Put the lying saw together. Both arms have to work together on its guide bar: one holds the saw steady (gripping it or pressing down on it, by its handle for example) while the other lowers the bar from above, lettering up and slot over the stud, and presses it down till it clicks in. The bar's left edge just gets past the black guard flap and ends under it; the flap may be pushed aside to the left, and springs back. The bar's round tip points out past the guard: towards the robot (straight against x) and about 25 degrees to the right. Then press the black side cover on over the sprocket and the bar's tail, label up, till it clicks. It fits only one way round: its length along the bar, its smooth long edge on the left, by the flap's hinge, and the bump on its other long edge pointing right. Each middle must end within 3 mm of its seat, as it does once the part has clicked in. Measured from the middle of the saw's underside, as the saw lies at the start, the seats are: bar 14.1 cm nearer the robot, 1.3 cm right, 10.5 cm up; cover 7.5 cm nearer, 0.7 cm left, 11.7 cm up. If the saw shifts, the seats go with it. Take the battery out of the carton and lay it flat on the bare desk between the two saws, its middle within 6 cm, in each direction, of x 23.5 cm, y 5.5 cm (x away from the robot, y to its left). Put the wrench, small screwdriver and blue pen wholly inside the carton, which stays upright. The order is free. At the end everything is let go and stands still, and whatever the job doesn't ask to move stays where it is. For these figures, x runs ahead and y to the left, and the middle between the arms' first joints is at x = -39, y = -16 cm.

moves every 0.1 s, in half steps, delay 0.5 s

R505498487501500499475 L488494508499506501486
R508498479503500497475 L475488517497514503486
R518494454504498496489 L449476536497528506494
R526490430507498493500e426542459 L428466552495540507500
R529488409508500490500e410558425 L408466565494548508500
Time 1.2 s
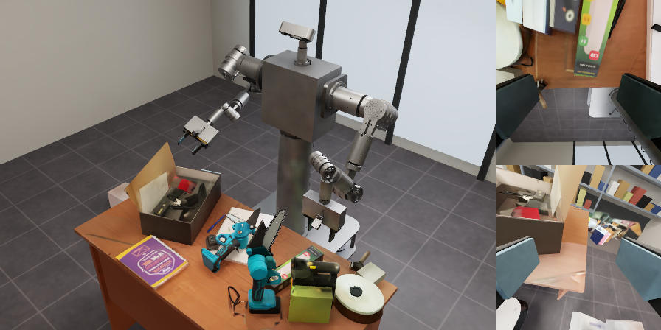C534 R425795715439539432421472555083e505768816 L566795565502600504425499566082e596767593

R529486392508498490500 L397468574495554510500
R513492386508496490500 L396480578497556511500e460476504
R496500388508498490500e425536363 L394490577497554511500e471476494
R479510390506500489500e409518372 L399496576497552511500
R463514391508498490500 L396496578497554511500
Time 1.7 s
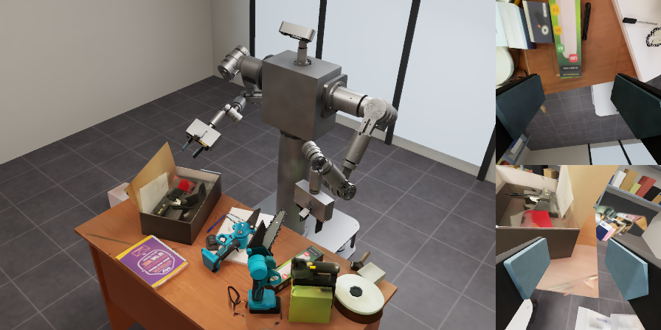C534 R430795702441547435420475554059e496776806 L554789574499600501443499582070e589765595

R459516392509500489500 L397506577498556510500
R457516390508500488500 L401516576498554510500e469466498
R459518392506500489500e421464401 L413542568501554510500e483478494
R459520392508500490500e418452404 L422566557501554510500
R461516409509500492500 L431584555502552509500
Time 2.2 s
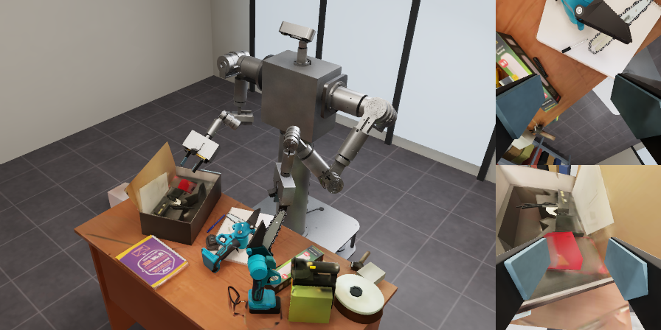C534 R429798669449560438416481551058e474785768 L523786597489599502497498600069e577759598

R467514425506502492500 L432590556504554510500
R477510448505500493500 L447588543504542507500
R484506471e472474475 L463584531501528504500
R492504488e473484494 L481560517500516503500
R493502501 L495536510
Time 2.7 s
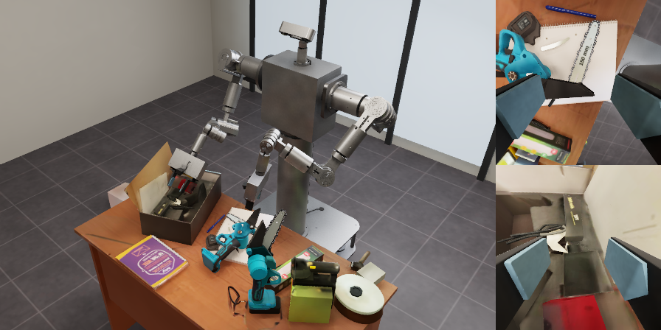C534 R420803643455569443415486550058e459779742 L501798613482598510543499590069e571754600

R494504505 L497516506
R497504506 L497502503
R498504504 L497496503
R498504504 L497496503
L496498504
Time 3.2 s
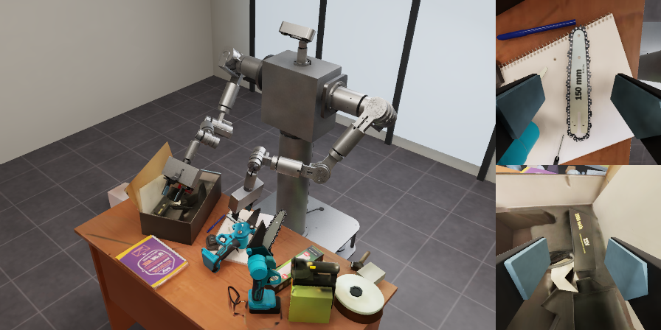C534 R417804631458572445414489550058e454771731 L492819621482597517567499574069e568755605

L497498503
hold
hold
hold
hold
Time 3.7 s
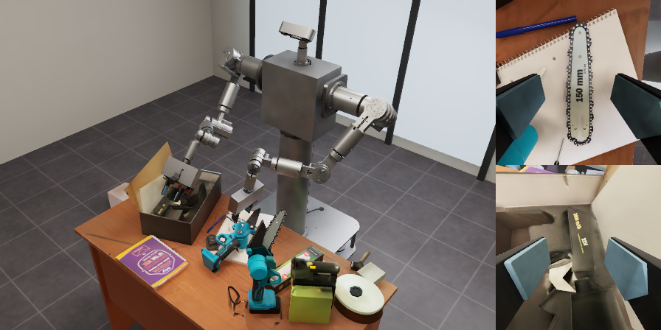C534 R417804632458572445414488550058e453771731 L492820622482597517568499574069e568756606

R493506493500504500493 L498512504500500500491
R485512487500508500493 L498524507500500500491
R478522482501510499500 L500536508
R477526475500512500500 L498546510501502499500
R483522481500508500500 L500538506
R489518488 L501526501
R495508494500500500460 L500514500500500500460
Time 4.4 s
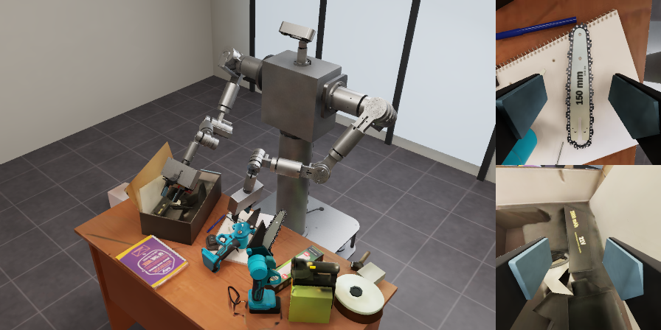C534 R415806632457572446415488552054e453771731 L491821622481597517568500574063e568756607

R499502499500500500460e490496501 L500504500500500500460e504508507
R501500499500500500463e490496501 L501498501499500501460e502508509
R500500500500500500465 L501496501500500500468
R500500500500500500465 L500500500500500500468
R500500500500500500465 L500500500500500500468
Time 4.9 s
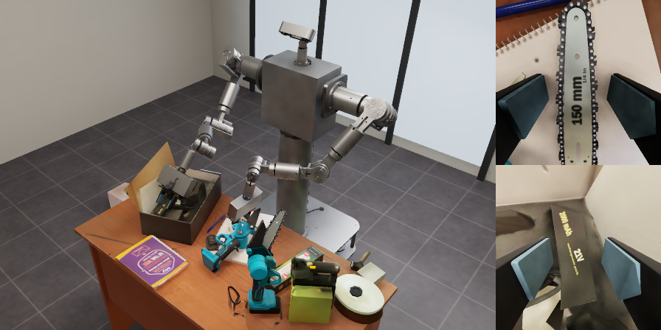C534 R410812627454573449419488557037e454768726 L491830623482597518568499573046e567758610

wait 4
L506490503500502500490
L510482505500504500490
L531490513500514500490
L553498522500522500490
L536508516501516501490
L514518504500510500490
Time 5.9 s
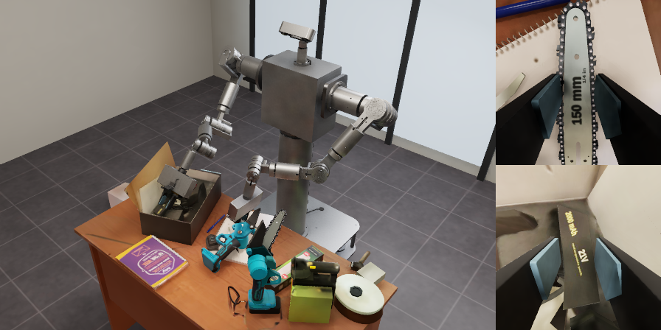C534 R411812627454573449419488557035e453768725 L491829624482597518569500573033e568759610

L504512502500504500514e502508511
L500502500500500500514e501508513
L500500503500500500509
hold
hold
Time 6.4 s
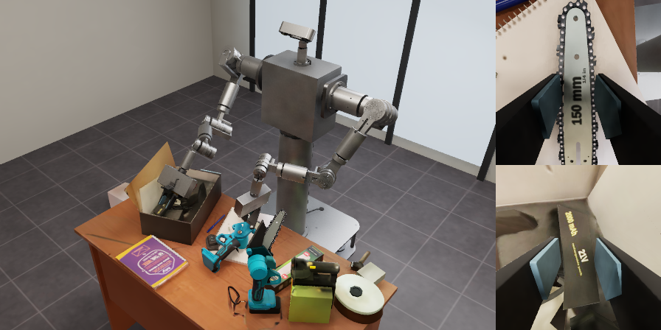C534 R411812627454573449419488557035e453768725 L499829628484597520577499564033e574763608

hold
hold
hold
hold
hold
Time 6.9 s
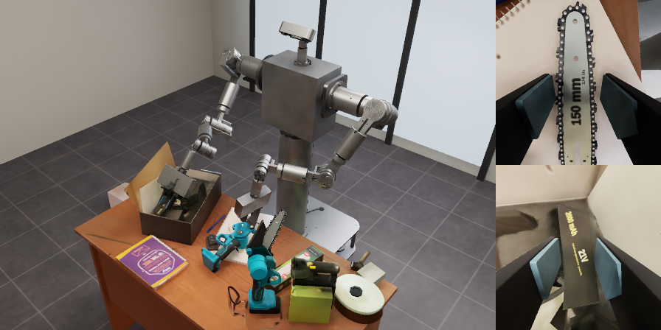C534 R411812627454573449419488557035e453768726 L499830627484597520578500563046e574764609

R503492503 L500488500
R504482504 L500474500
R507468507 L500472500
R511456512 L499472501
R508464509 L499484499
R505478506 L499496499
R503490503
Re490496501
Re490496501
hold
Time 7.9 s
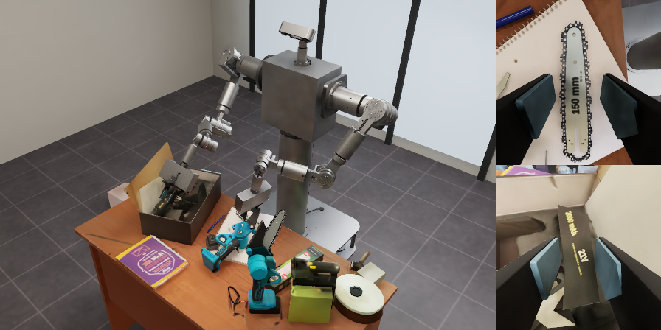C534 R413805629454573449419488557035e453768726 L499824628484597520578500562046e573763609

hold
hold
hold
hold
R496508496
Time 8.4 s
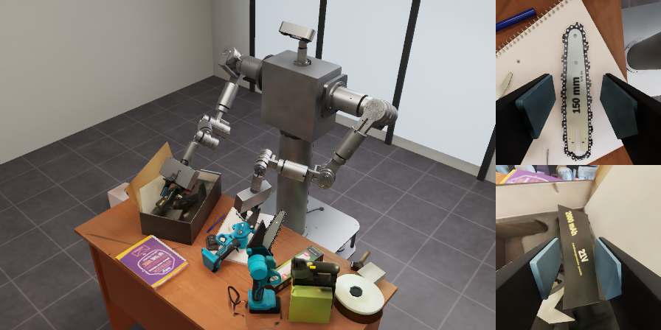C534 R414803630454573449419488557035e451767727 L499824628484597520578500562046e573763608

R495520491
R492528491
R489530491
R491526490
R491520487
R492508483
R494496481
R496476487
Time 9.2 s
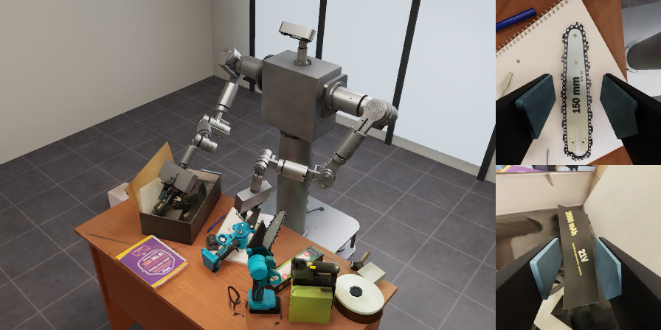C534 R411809628454573450419488557035e451767726 L499824628484597520578500562046e573763608

R499460496e479482495
R500462497e479484498
R496466498
R499480499
R500494497
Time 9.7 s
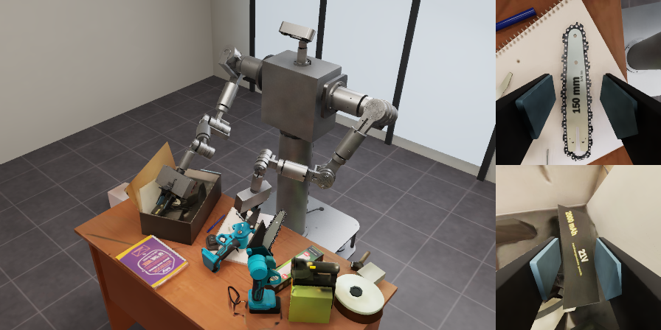C534 R409810624454573450419488557035e452765723 L499824628484597520578500562046e573763608

hold
hold
hold
hold
R504488504 L499488499501500501514
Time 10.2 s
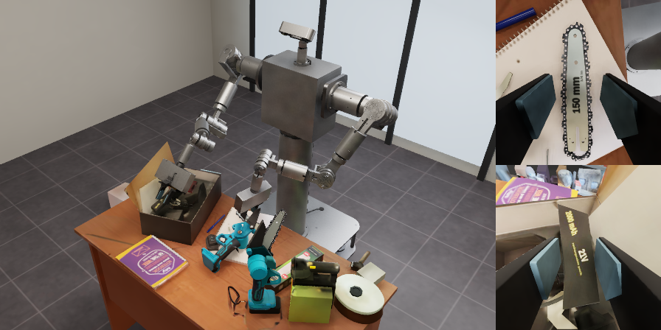C534 R410802623454573449419488557035e449762722 L499824628484597520578500562046e573763608

R508476509 L497476497504502502514
R533466510500490500490 L492450491506504503500
R556458511500480500490 L488428487508504506500
R589466511500466500490 L487406482511504509500
R614476510499454501490 L486390478511506509500
R621482512500450500490 L481386479509508510500
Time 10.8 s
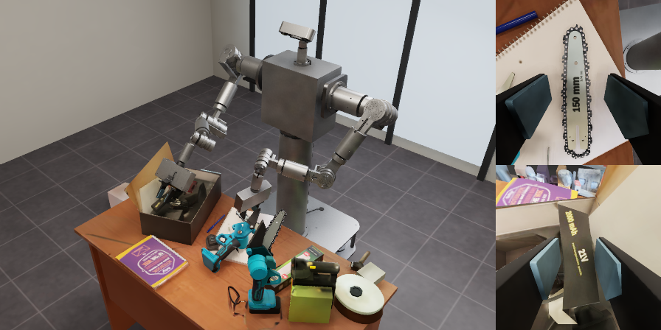C534 R411800624454573449419488557035e449762722 L499822628484596521578500562058e573762608

R624480512500450500490e476500524 L483386481512506511500
R620480510500450500490e468488515 L485400481511504509500e491436451
R618482512500450500490 L488416484507504507500e495438453
R623478510499450499490 L494444484504504504500
R620480510500450500490e474470489 L493464490
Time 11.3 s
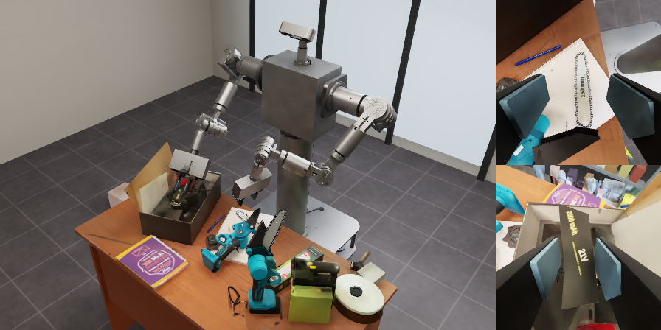C534 R437791627475573437404488525035e447765728 L496796623479592532582499558060e570753600

R607480508500456500490e467460481 L496484496
R589482509500462503490 L499496499e506486483
R563488505499474501490 Le509486481
R540492502500486500490e479470486 L502500496
R518496502500494500490e476472492
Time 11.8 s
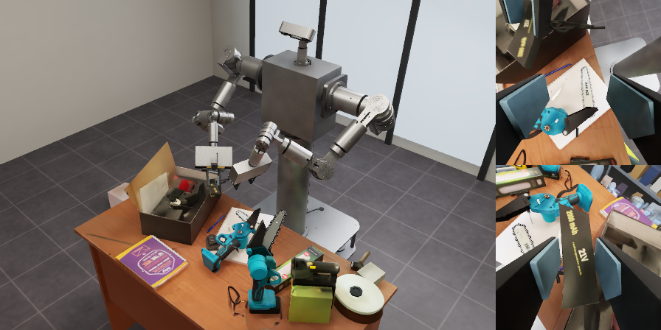C534 R467786629505573432402489481035e443764730 L493777620475589539584499555060e568741592

hold
hold
hold
hold
L497510506
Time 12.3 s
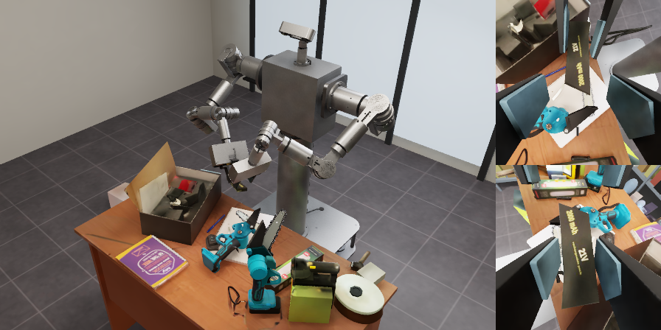C534 R486783631522573435411488457035e438756726 L493775620475588539584499554060e568738590

L492518510500502500500
L488528516501504499500
L485536522501506499500
L491530517e494496503
L494522511e499494496
L498512504499500499460
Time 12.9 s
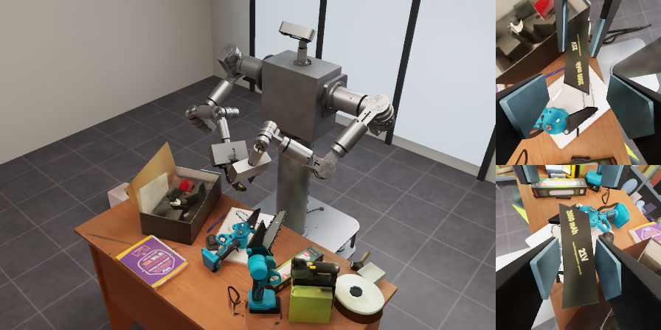C534 R485783631521573435411488457035e437755726 L493776620475588540584499554060e568738590

L501502501500500500460
L500500500500500500460
L500500500500500500464
L500500500500500500464
L500500500501500499464
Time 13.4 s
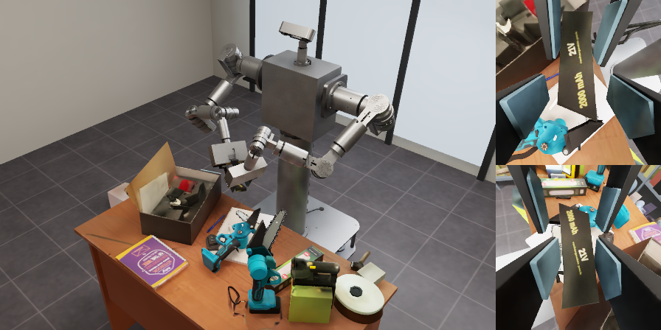C534 R485783631521573435411488457035e437755726 L490784625477588541586498552053e567739592

hold
hold
hold
hold
R500500500500498500514
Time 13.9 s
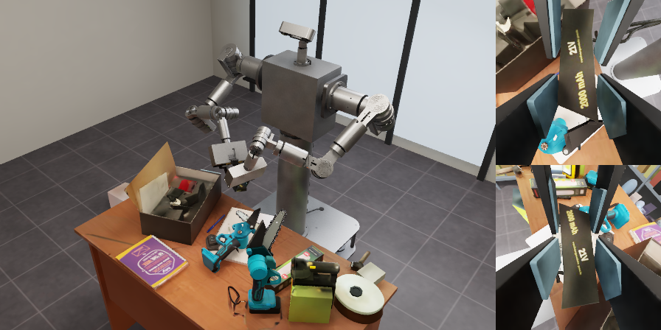C534 R486783631522573435411488457035e437755726 L490784624477588541586498552037e567739592

R500500500500498500514
R499500499500500500510
hold
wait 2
R497492508
R494482517
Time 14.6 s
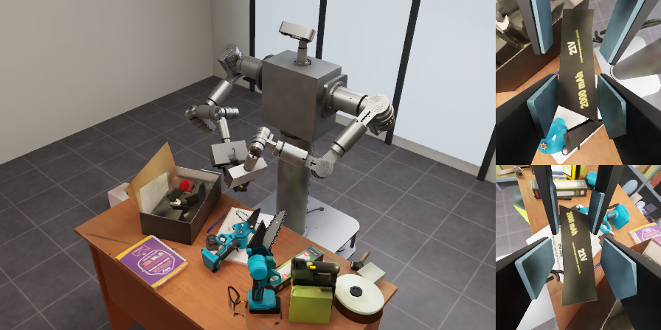C534 R486783631522573435411488456049e437755726 L490784624478588541585498552037e567739592

R492482518501504499500e471472504 L502504487500490500490
R488488516501508499500e470470506 L503506476499482501490
R484538482501518499487 L508512452500462500490
R488584451503526494487 L512518430500442500490
R494602446506528492494 L517524412500430500490
R494602443506530492500e555530477 L519524402500422500490
R494606443507530493500e559524473 L519526396500420500490
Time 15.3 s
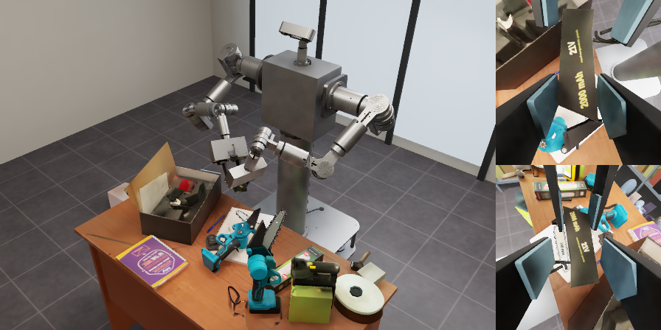C534 R484779634521573435410489459049e436754726 L490785622474589539582499558037e570742590

R496606442506528495500 L519526399501420501490
R500588452505524493500 L519526402501422501490
R498578459506522495500 L519526402500420500490e510536529
R499552472503516497500 L519526402501420499490e495528534
R501528483501508499500 L519524407503422500490
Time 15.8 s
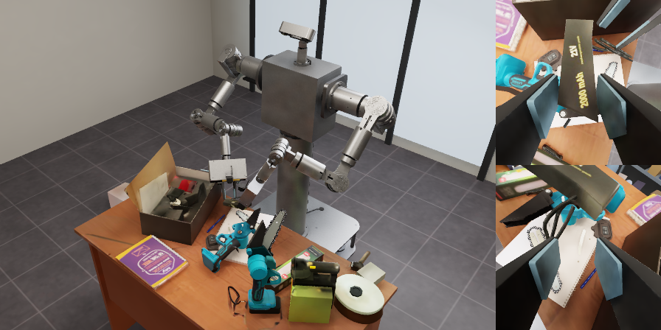C534 R480801620508574433402495483036e444759723 L494790600457589517534499594037e582752586

R503514492 L520526406500424500490
L517528406499426501490
L515552430500442500490
Re486490496 L511574452501460499490
Re485488495 L507594475501480499490
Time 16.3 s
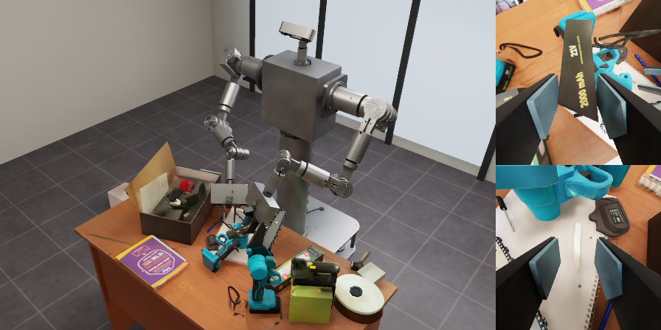C534 R479821610498576435400499503036e459762716 L499797572458589481457498590037e586760591

R496498498 L505612493500494500490
L503590500
L506568503
L501544501
L503532500e500496492
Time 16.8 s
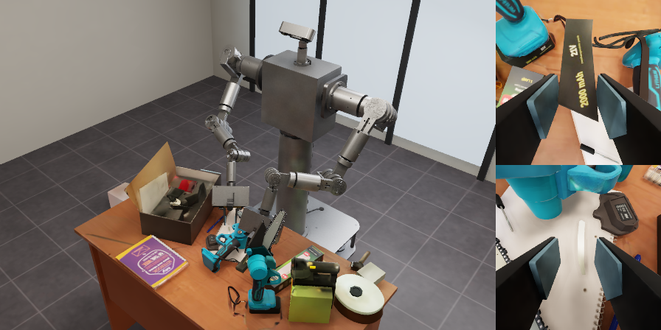C534 R480822609498577436400500503036e460762715 L502810552473588462417498555037e582762596

L501514499499500499514e501494489
Re490492498 L503504497499500499512
Re490492498 L500502500500500500508
hold
hold
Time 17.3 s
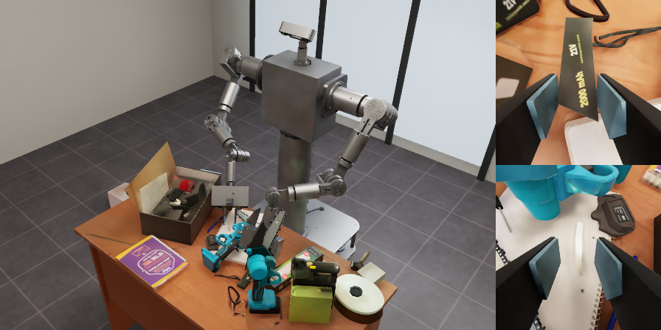C534 R480822609498577436400500503036e460761715 L503830552473588461415498553037e583765600

hold
hold
hold
hold
hold
